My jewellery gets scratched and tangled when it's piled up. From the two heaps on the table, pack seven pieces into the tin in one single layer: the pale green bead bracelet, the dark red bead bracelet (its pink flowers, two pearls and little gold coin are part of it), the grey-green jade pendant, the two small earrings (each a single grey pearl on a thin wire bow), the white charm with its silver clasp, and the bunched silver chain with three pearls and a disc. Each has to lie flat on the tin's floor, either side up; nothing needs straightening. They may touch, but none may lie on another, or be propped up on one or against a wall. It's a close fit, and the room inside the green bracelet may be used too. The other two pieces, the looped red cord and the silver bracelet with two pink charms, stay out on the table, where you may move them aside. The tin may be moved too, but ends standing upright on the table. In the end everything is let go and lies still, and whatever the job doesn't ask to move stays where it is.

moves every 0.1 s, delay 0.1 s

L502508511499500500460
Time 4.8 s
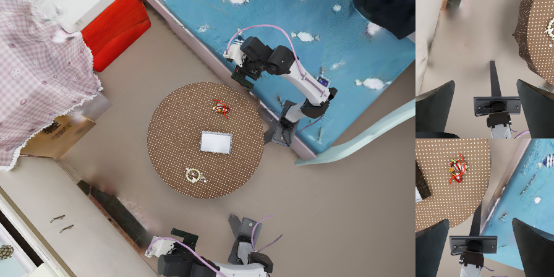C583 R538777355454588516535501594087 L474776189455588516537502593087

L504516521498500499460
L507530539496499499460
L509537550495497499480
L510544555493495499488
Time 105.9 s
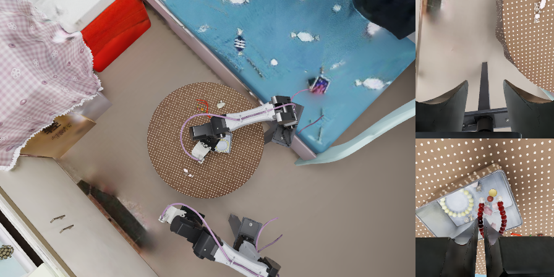C583 R504829293484594470415503553007 L481798210459589522548500588049

R501500497
R501500497
R501499498
R501499498
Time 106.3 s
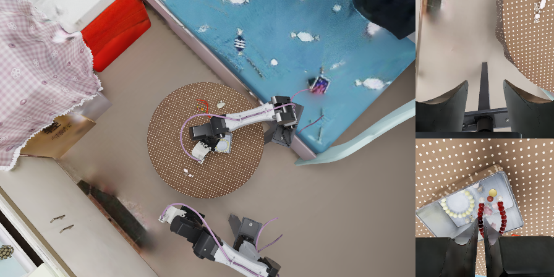C583 R504829292485594469415503552007 L481798210459589522548500588049

hold
hold
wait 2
R498501500498506501494
R497502501497511503494
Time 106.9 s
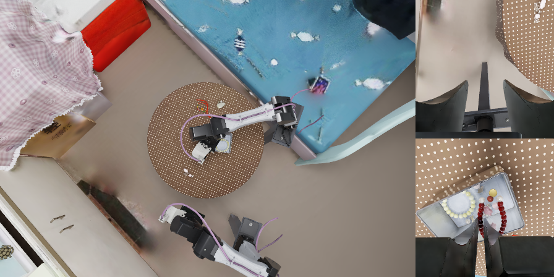C583 R504829292484594469415503552007 L481798210459589522548500588049

R499508501497511501494
R503510503499508499494
R496509503499498501494
R491512504499489502494
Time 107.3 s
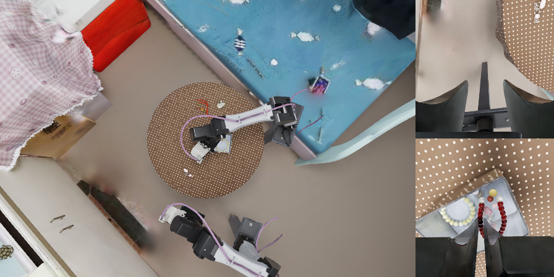C583 R504833291482593468418504557007 L481798210460589522548500588049

R489517505500481502494
R488522505500476502494
R486518506500475503494
R485512506499476505494
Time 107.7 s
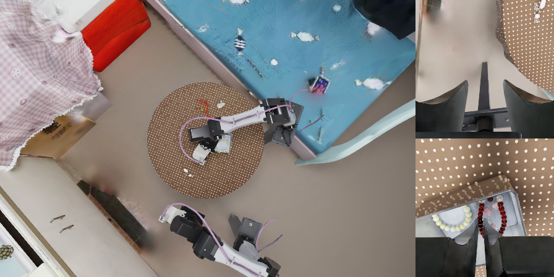C583 R503841291491593466409506541007 L481798210460589522548500588049

R487509504499481505494
R490509504499487504494
R492508504499493502494
R494508504499497501494
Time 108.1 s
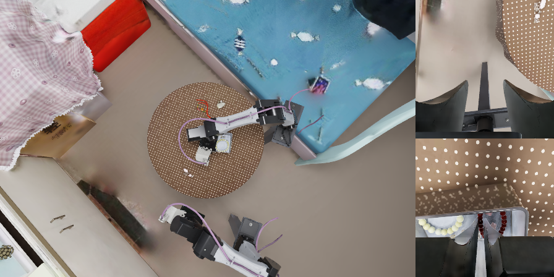C583 R503847292497593464403506523007 L481798210460589522548500588049

R494505504
R494503504
R495503504
R496503505
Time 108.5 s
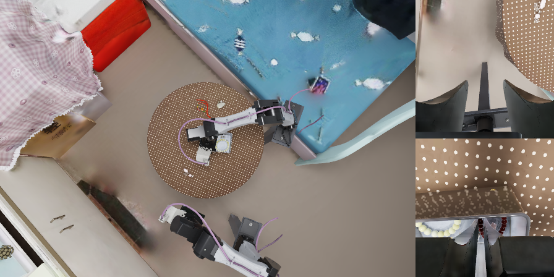C583 R502848292497593463402505521007 L481798210460589522548500588049

R496503505
R496503504
R498503504
R498503503
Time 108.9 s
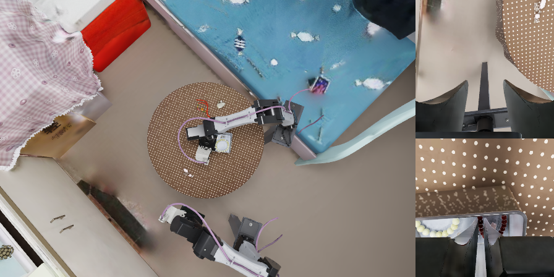C583 R501848292497592462402505521007 L481798210460589522548500588049

R498501503
R499499502
R498499502
R499499502
R499499502
R499499502
R499499502
R499499501
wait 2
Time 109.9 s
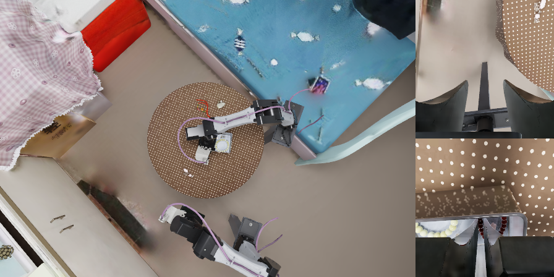C583 R501849292497593462402506521007 L481798210460589522548500588049

hold
hold
hold
hold
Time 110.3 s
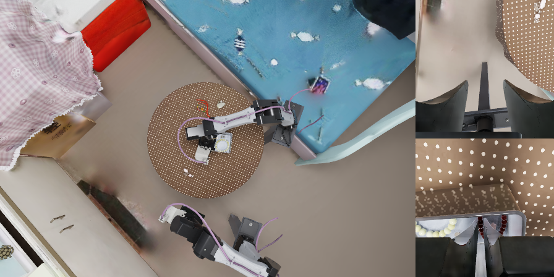C583 R501849293497593463403505522007 L481798210460589522548500588049

hold
R499498499500500501514
R499498499500500500506
R498493499499500502500
R497487498498500503500
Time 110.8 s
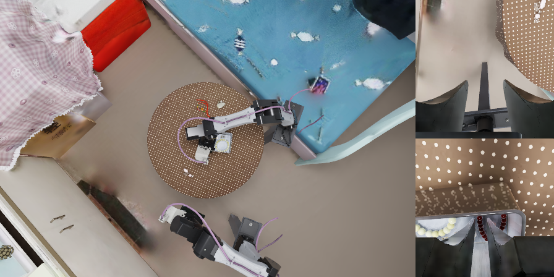C583 R501849293496593464403505522014 L481798210460589522548500588049

R497484497498500504500
R496480496498500506500
R495474496498499507500
R494469496497499508500
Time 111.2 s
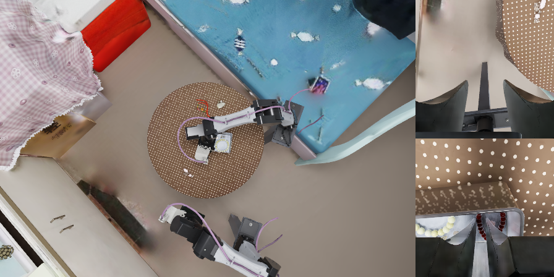C583 R501849294496593464403504522013 L481798210460589522548500588049

R492458495497499509500
R490450495497499509500
R492442495497499508500
R495439496498499507500
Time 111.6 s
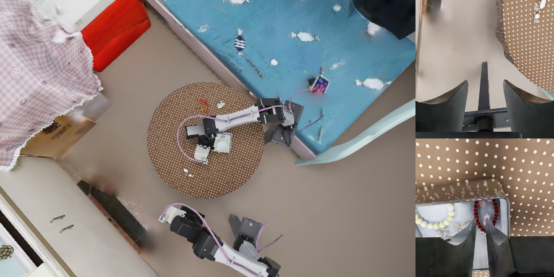C583 R499841293493593464402501522013 L481798210460589522548500588049

R500443507499503507500
R503449517499507507500
R514466542501517503526
R522481560503524500526
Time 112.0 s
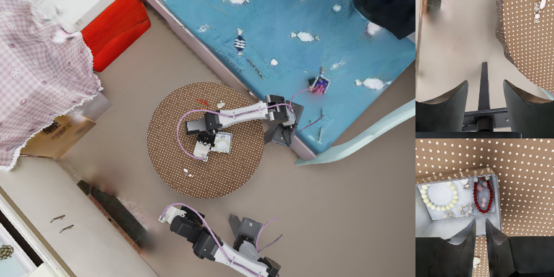C583 R499828297489593464403498526018 L481798210460589522548500588049

R530495571504530497515
R531504573504531496500
R529512570504531496500
R529518568504531496500
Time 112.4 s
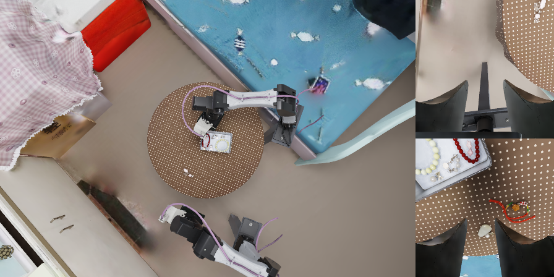C583 R506828322481594473416499555038 L481798210460589522548500588049

R524527549503523497500
R519533531502516497500
R514527511500508498500
R511521499499504498500
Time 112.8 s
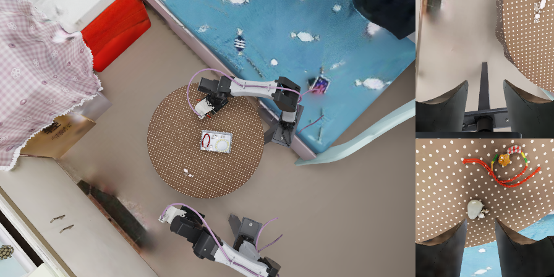C583 R511837340477596482432497574038 L481798210460589522548500588049

R510514495498502498500
R509510495498501497500
R508507495498501497500
R508506495
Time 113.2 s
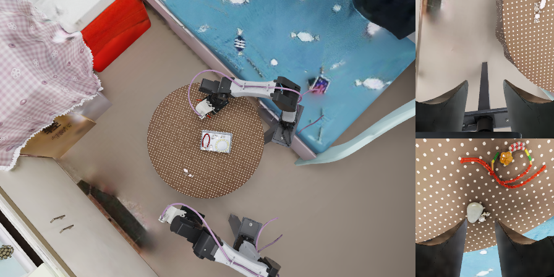C583 R511840341477596483433497575038 L481798210460589522548500588049

R508506495
R508506495
R507505495
R504503496
R501501497
R500500498
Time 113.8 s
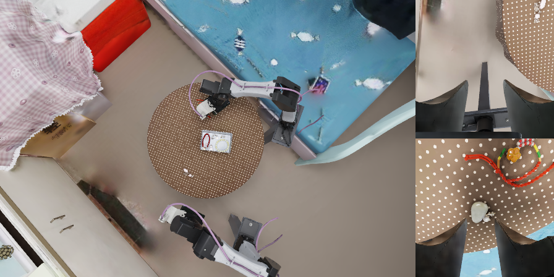C583 R513841340479596482434499575038 L481798210460589522548500588049

hold
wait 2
R500503496501494502500
R499507494503489503500
R500510496503490502500
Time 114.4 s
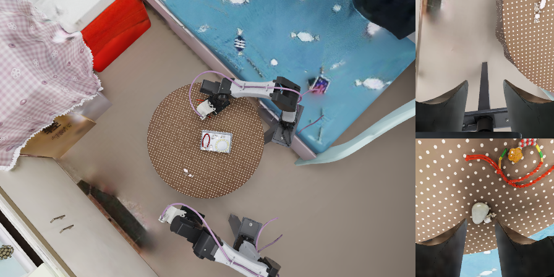C583 R514843340479596482434499575038 L481798210460589522548500588049

R498510497502492502500
R497509499502494502500
R498511499502496501500
R499511499501497500500
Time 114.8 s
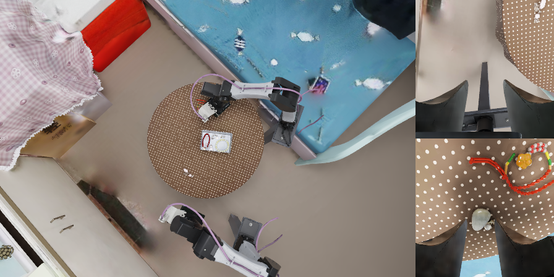C583 R513846339478596482430497571038 L481798210460589522548500588049

R500511500501497499500
R499508500501497499500
R499506500
R498504500
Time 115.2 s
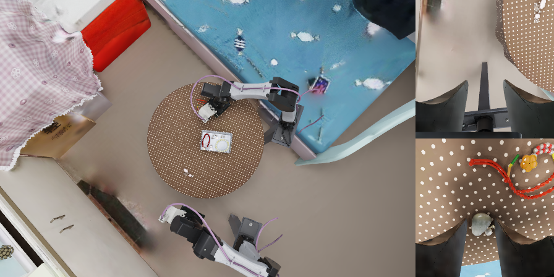C583 R514849339478596482429497571038 L481798210460589522548500588049

R499503500
R499503500
R499503499
R499502499
R499502499
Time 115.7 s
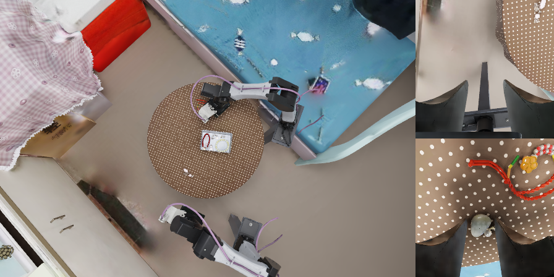C583 R513849339478596482429497570038 L481798210460589522548500588049

hold
hold
hold
hold
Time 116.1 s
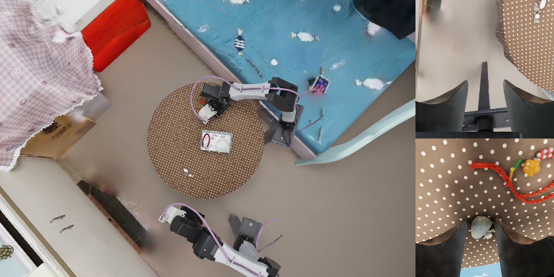C583 R513850339479596482428497569038 L481798210460589522548500588049

hold
R500500501501501500480
R500499501500500500480
R501500501500501500488
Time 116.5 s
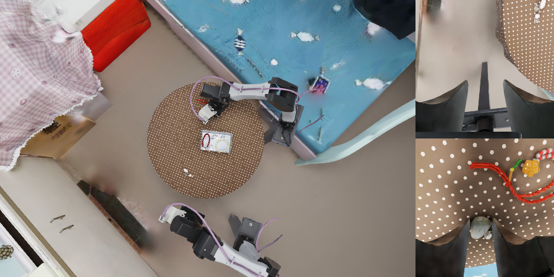C583 R513850339479596482428497569029 L481798210460589522548500588049

R500499501500501500492
R501500501500501500492
R500500501500500500492
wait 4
R498493501500500502490
R496487501501500504490
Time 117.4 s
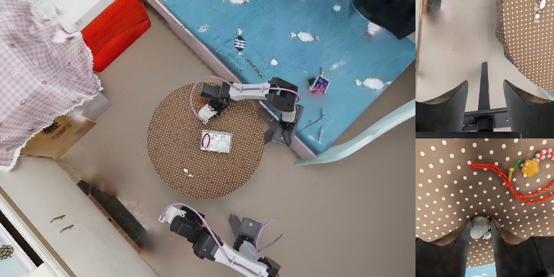C583 R513850339479596482428497569027 L481798210460589522548500588049

R494481501502500506490
R493474502502500508490
R491464502503500512490
R489457502503500514490
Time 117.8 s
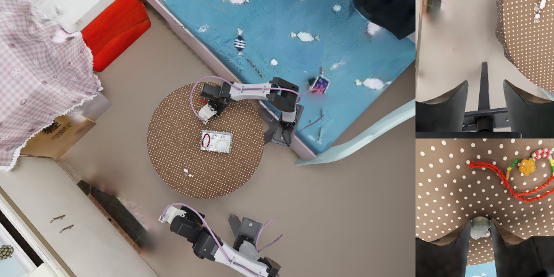C583 R512847339476596483428494569027 L481798210460589522548500588049

R493443480497494510490
R496433458491487505490
R494429438486482503490
R488429429483480505490
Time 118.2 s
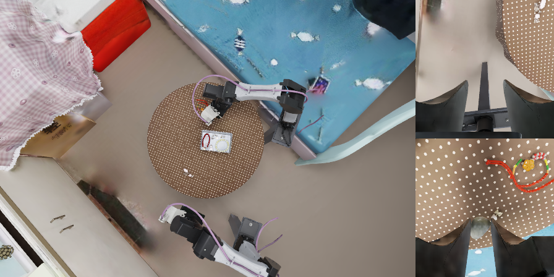C583 R515835332479595478424498564027 L481798210460589522548500588049

R493448419482480502490
R497465412481481500490
R502481407481481497490
R506490406481483492490
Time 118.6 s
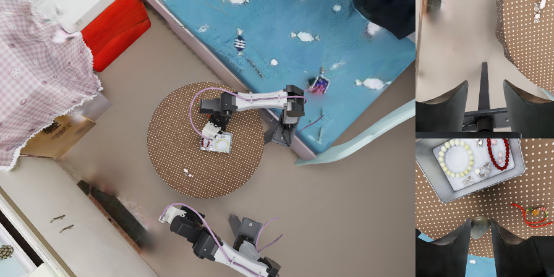C583 R514822307488591460411507545027 L481798210460589522548500588049

R505504433486490492490
R503514459490496495490
R501512482493501498490
R503510491495502497490
